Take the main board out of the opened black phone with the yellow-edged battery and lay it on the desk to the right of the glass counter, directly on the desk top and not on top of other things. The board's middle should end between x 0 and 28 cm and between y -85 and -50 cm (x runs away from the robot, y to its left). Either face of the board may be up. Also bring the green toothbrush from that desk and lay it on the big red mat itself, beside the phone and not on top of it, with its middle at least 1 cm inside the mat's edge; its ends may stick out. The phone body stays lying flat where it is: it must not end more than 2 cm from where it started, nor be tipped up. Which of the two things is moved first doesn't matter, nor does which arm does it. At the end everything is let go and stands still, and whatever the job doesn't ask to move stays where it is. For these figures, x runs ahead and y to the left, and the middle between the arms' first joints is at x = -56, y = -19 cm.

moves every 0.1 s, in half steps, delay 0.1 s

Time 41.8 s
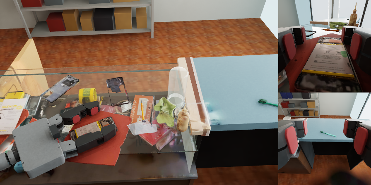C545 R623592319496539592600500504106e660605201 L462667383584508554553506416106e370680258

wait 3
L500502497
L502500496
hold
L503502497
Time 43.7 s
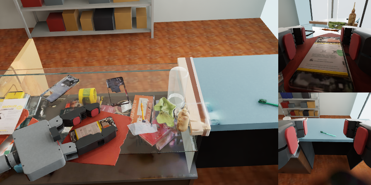C545 R623592319496539592600500504106e660605201 L463668382584508554553506416106e370680256

hold
hold
hold
hold
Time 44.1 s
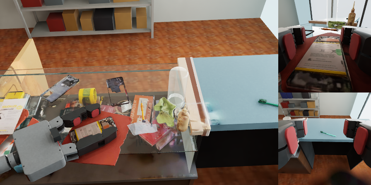C545 R623592319496539592600500504106e660605201 L463668381584508554553506416106e370681256

L501494501501498501500
L501490501
L503488503504500502500
L503490506
L503492506504500502500
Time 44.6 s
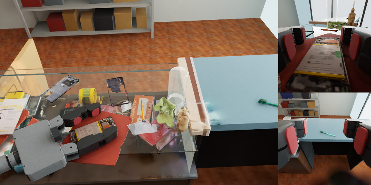C545 R623592319496539592600500504106e660605201 L464667381584508554553508416106e370681256

L503496506
L504498504501500501500
L503498503
L501500504501500501500
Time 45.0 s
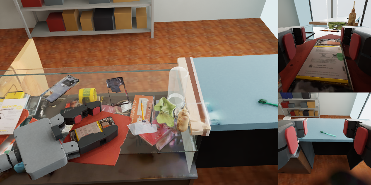C545 R623592319496539592600500504106e660605201 L464666382584508554553511416106e370680257

L501498504
L503498503501500501500
L504498504503500503500
L503498503
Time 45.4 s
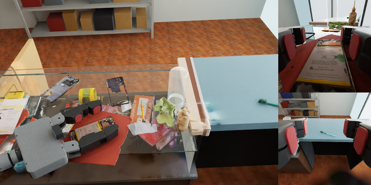C545 R623592319496539592600500504106e660605201 L465666383584509554553512416106e371680258

L500500503
L499502501
L500502500
hold
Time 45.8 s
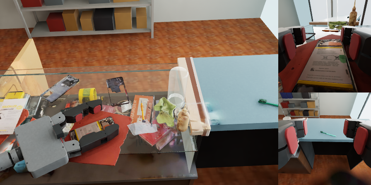C545 R623592319496539592600500504106e660605201 L465666383584509554553513416106e371680259

L500504500
hold
L500502500
L500504500
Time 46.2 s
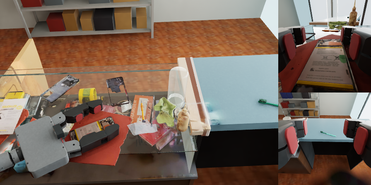C545 R623592319496539592600500504106e660605201 L465666384584509554553513416106e371680259

hold
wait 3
R503500500e500498500
R513500502499504499500e497492497
R525498507497510500500e496482496
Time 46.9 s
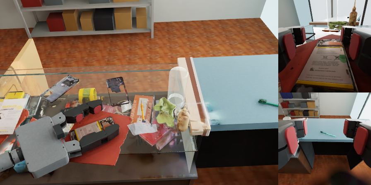C545 R623592319497539592600500503106e660604201 L465666384584508554553513416106e371680258

R538496509496514498500e493472495
R551496511494518497500e490466493
R562494511494520497500e488458492
R570490511493524495500e486450497
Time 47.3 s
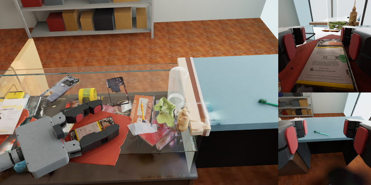C545 R632591321508542590600499492106e658598200 L465666384584508554553513416106e371680258

R576486512493528493500e483438499
R582480512493530490500e480432502
R586470510493530487500e477426508
R587462512494530484500e475418515
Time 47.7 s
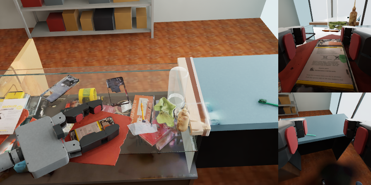C545 R649587324529546584596492472106e655585200 L465666384584508554553513416106e371680258

R584454515495532483500e472414523
R576444520497530479500e470408533
R567434528495528474500e467408544
R554426538498524472500e465406557
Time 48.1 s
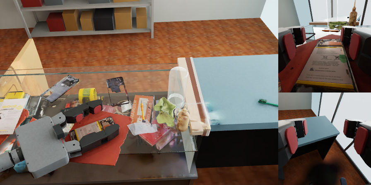C545 R667576327553542573585478452106e649567206 L465666384584508554553513416106e371680258

R538418550500520467500e463410566
R519412567499516466500e460410580
R497412585500510465500e458416593
R471418601501504463500e459428603
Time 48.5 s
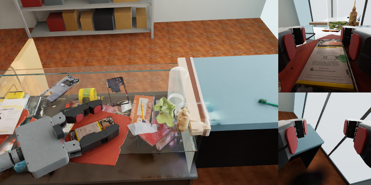C545 R674558339571527564569459441106e640547221 L465666384584508554553513416106e371680258

R444428620504496463500e456436614
R418444635503490465500e455450623
R391462647503484468500e451460633
R365488657503476470500e451476638
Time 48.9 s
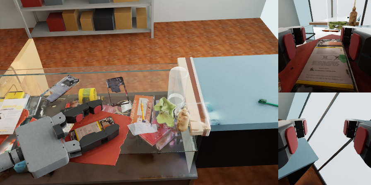C545 R660544366573506568559444442106e631535246 L465666384584508554553513416106e371680258

R342516659501470475500e452492640
R321544657499466479500e449506642
R305572645499462484500e449522642
R291596628496458490500e451538635
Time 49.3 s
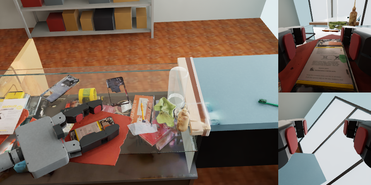C545 R625549399556493583560434455106e620534275 L465666384584508554553513416106e371680258

R279618609494454497500e452552628
R276632584494454503500e453564623
R276642558493454507500e452576613
R278648531491454514500e455584602
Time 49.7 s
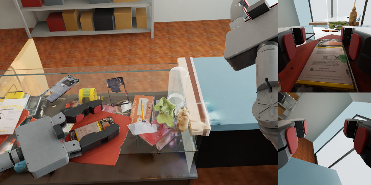C545 R578574420525496597570432479106e610546302 L465666384584508554553513416106e371680258

R285646506488456519500e458592590
R295640482485458522500e459596579
R309630461485460525500e461598566
R322616446485464528500e462600557
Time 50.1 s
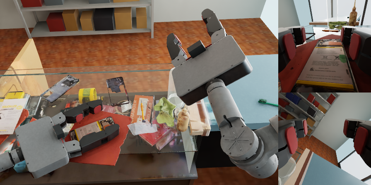C545 R533605420493506600582443510106e601565321 L465666384584508554553513416106e371680258

R337600435485468531500e461600547
R356584429483472532500e465596535
R373568427485476531500e469588526
R390554428483478529500e472582517
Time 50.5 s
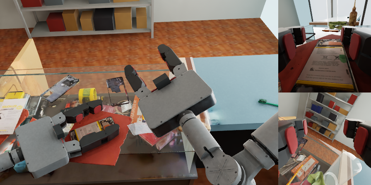C545 R499625406468513594587465535106e593585330 L465666384584508554553513416106e371680258

R406542431485480528500e480574513
R420530437486484526500e479568506
R434522446488488522500e479560503
R449514454489492518500e482550501
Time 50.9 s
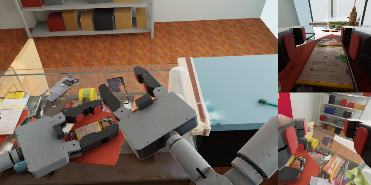C545 R480633392453515587586487549106e589600333 L465666384584508554553513416106e371680258

R462508465492494515500e486538499
R474506475494494511500e494526500
R488504487495496507500e500514500
R496500496e497506500
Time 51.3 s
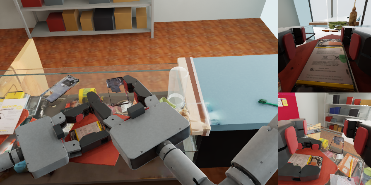C545 R472634385447515584585498553106e586608333 L465666384584508554553513416106e371680259

hold
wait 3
L497492508
L492484515
L492488512
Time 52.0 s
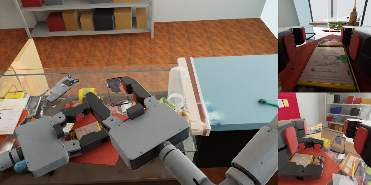C545 R472634384447515583584500554106e586608333 L465666385584509554553513416106e371680259

Re493480498 L494488517494498497500
Re493476498 L493488522489496497500
L491488525489496497500
L489488524487496495500
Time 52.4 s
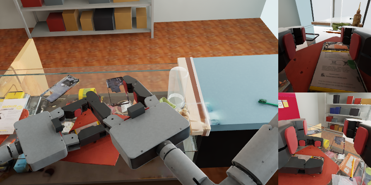C545 R472634385447514584585500553106e586606332 L463664388583510555554508417106e370679263

L492486524487496495500
L494492517492498497500
Re493482498 L494494517494498497500
Re493478498 L492492521492496497500
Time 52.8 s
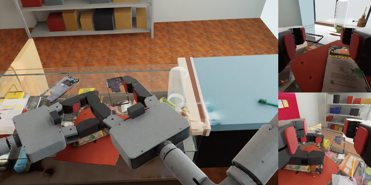C545 R472634385447515584585500553106e586605332 L462661393582512556557501418106e368677268

L491490525490496495500
L489490526490496495500
L491490525489496497500
L491492525490498498500
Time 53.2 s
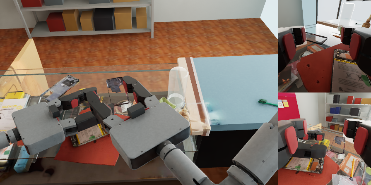C545 R472634385447515584585500553106e585602332 L460660398581514558559494419106e368675272

L492494521493498498500
Re494486497 L492492521492496497500
Re494484497 L492492524489496494500
L491490525487496495500
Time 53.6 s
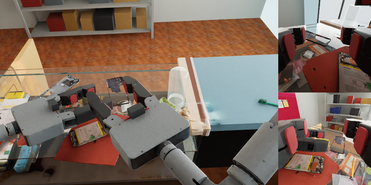C545 R472634385447515584585500553106e585601332 L458658403580516558560488421106e367673277

L492492524487496495500
L491492525487496495500
L492494518492498497500
R500502500 L494492517490496495500
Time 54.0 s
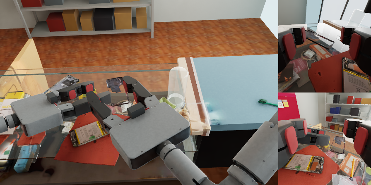C545 R472634385447515584585500553106e585601332 L456657408579519559562479424106e366669282

R500504500 L493490522485494495500
R499504499 L493488525482494495500
R499504499503500500500 L492488521487494495500
R496514498 L495488515482494492500
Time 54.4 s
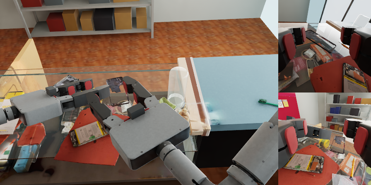C545 R472635385447514584584500554106e584601332 L454655412577522560564469429106e366666287

R494524497503498503500 L498486515475492491500
R497518497 L500488508482494495500
R497518497 L501490501487494495500
R496524498503500500500 L504492496485494495500
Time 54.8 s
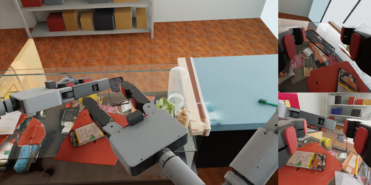C545 R471639384446512583584500555106e583605332 L454653415575527560565457438106e365662292

R493526498 L506492495485496495500
R493526495501498501500 L506492495486496494500
R497514497 L503494497490496495500
R496516498 L506496492492496497500
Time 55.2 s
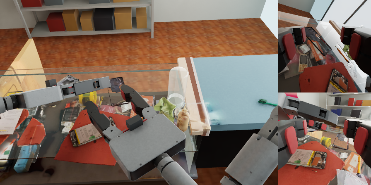C545 R470643383445511583583500555106e582609331 L455652414574530560565448445106e365660294

R496524498503500500500 L509496486487496495500
R496528498504498502500 L509496483485496495500
R493528495 L508496485486494497500
R496522496 L508494488489496497500
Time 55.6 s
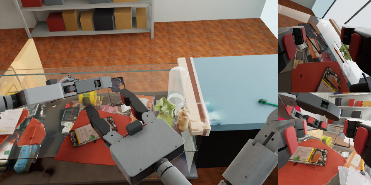C545 R469648383445509583583499555106e581613331 L457651411573534559566442452106e365659295

R496522496 L511496485487496495500
R496524493e495536494 L514496479486494494500
R496526493501502501500e493542493 L514496476486494494500
R496528493 L514498476485496495500
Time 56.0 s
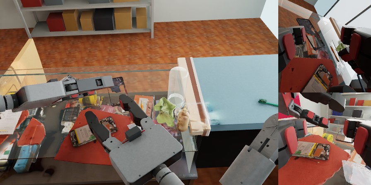C545 R468654382445509583583499556106e580618330 L459651407572537558565435460106e365658296

R497518494 L508500485490498498500
R499514493500502500500 L508496485490496495500
R499516493500506500500 L512498481486494494500
R498518491 L512500481485494495500
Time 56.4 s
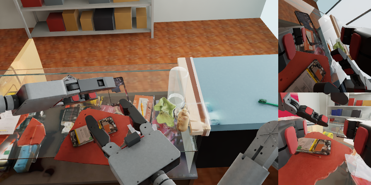C545 R468658381446508584584500554106e577623328 L461650403572540557564430468106e366657297

R498518491497504500500e492536488 L511498482486496497500
R500510494e498534491 L508498488492498497500
R502510496500506500500 L506500489487496495500
R499510496500508500500 L508500488483494494500
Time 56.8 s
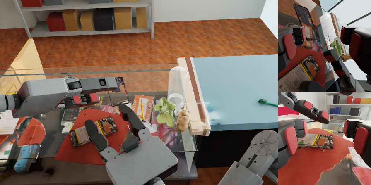C545 R467661379449509585586500551106e574629326 L462650400571543556563426477106e367655299

R498512491499508499500 L509500486483494494500
R500510494499506499500 L506500489486494494500
R500504497e499526490 L506498489492496497500
Re506528492 L506500489493498498500
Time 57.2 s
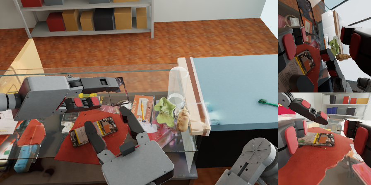C545 R467663378453509588588500548106e570633323 L464651397571546554561422487106e368654301

R500502500500502500500 L505500490493498498500
L505500493494498497500
L505500493
L505500493496498498500
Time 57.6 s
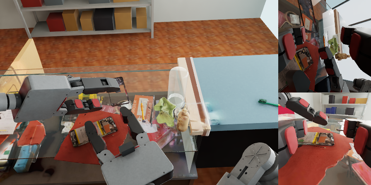C545 R467663378454509588589500546106e571636322 L465651396570547553560421491106e368653302

Re503522492 L505500493
R501502499e505526490 L505502493496498498500
R499500499499502501500 L503500494
L502500496496500498500
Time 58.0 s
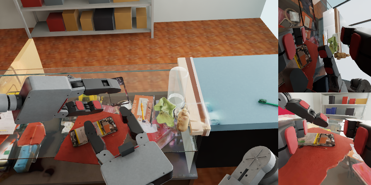C545 R467663378454509588589500546106e571639321 L466651394570548552560420494106e369653302

R500500500 L502500496
L503500494496498498500
Re505520493 L503500494
R500502500e505522490 L503498494
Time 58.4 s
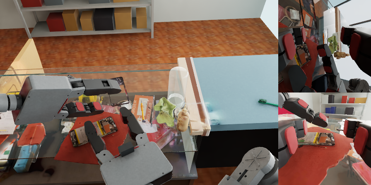C545 R467663378454510588589500546106e571640321 L466651393570549551559419496106e369653303

L503500497497498497500
R500500500500502500500 L503500497
R500500500 L503500494496500498500
L503500494
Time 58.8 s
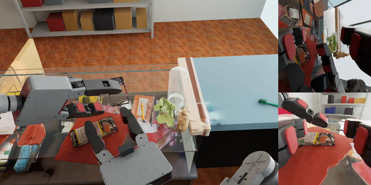C545 R467663378455510589589500545106e572642320 L467651393570549551559419497106e369653303

Re505516493 L502500496497498500500
Re505516493
hold
hold
